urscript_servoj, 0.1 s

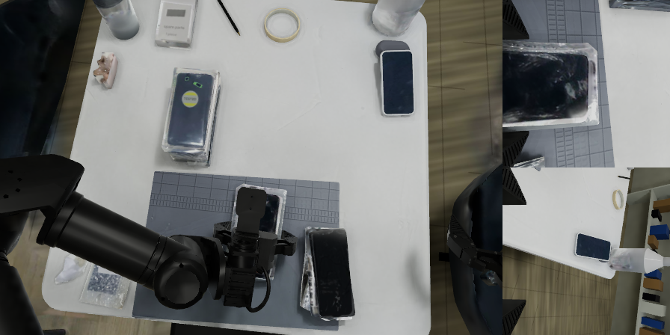R joints 28 -11 -33 -155 -5 68 42, 377 -339 144, 78 22 -59, 28 -96 2, 108. L joints 92 141 52 -138 128 -21 73, 313 60 24, 33 -3 -94, -7 -100 0, 105. Camera 197 59 914, 27 3 -96, 9 -100 0
servoj([0.4846, -0.1992, -0.5822, -2.7075, -0.0837, 1.1811, 0.7400]) # right
rq_move(0) # right
servoj([1.5995, 2.4552, 0.9006, -2.4055, 2.2386, -0.3681, 1.2751]) # left
rq_move(7) # left

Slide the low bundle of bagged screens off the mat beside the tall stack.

servoj([1.5754, 2.4462, 0.9254, -2.3374, 2.2955, -0.3177, 1.2190]) # left
rq_move(20) # left
